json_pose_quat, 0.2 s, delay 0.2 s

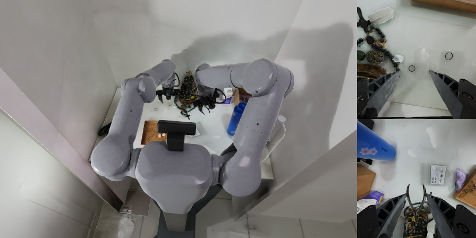R 425 -115 136, 9 -6 -99, -48 87 -9, 42. L 562 103 23, 0 0 -100, -20 98 0, 67. Camera -249 -34 944, 59 5 -80, 9 -100 0
{"right": {"position": [0.425, -0.115, 0.136], "rotation": [0.035, -0.248, 0.967, -0.039], "gripper": 0.042}, "left": {"position": [0.562, 0.103, 0.023], "rotation": [0.001, 0.102, -0.995, 0.002], "gripper": 0.067}}

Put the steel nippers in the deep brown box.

{"right": {"position": [0.516, -0.213, 0.156], "rotation": [0.061, -0.283, 0.956, -0.050], "gripper": 0.000}, "left": {"position": [0.566, 0.101, 0.034], "rotation": [-0.001, 0.102, -0.995, 0.007], "gripper": 0.068}}
